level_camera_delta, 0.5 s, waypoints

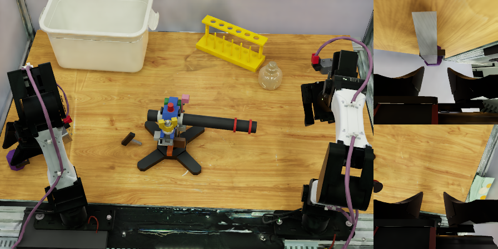R 349 1042 898, -8 82 56, 99 -1 14, 55. L -474 1136 856, -42 87 -27, 50 -2 -87, 66. Camera 1199, 0 77 64, 100 0 0

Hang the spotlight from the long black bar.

R500500500500500500501 L494517505504501500501
